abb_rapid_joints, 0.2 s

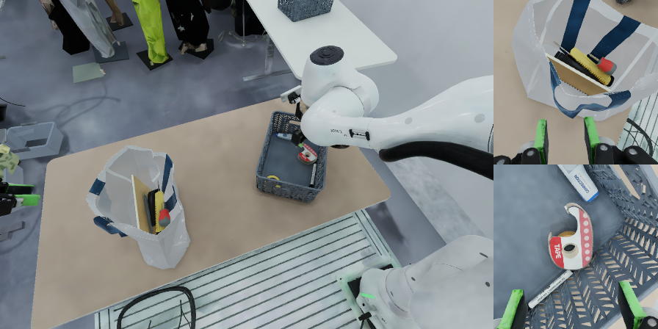R joints 18 -5 -7 -128 -13 124 3, 514 -345 137, 9 -15 -99, 28 -94 17, 75. L joints -47 -39 47 -125 -7 111 53, 467 381 339, 17 -57 -81, -85 -51 17, 33. Camera 133 20 774, 48 -17 -86, -35 -94 -1
T_ROB_R: MoveAbsJ [18.3,-4.6,-6.6,-128.2,-13.1,124.4,2.8], vmax, fine, tool0;
T_ROB_R: g_MoveTo 75.1;
T_ROB_L: MoveAbsJ [-46.7,-39.0,47.1,-125.5,-7.2,111.1,53.3], vmax, fine, tool0;
T_ROB_L: g_MoveTo 32.8;

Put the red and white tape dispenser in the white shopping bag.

T_ROB_R: MoveAbsJ [18.0,-3.7,-7.0,-128.1,-13.0,125.0,2.0], vmax, fine, tool0;
T_ROB_R: g_MoveTo 75.8;
T_ROB_L: g_MoveTo 32.9;
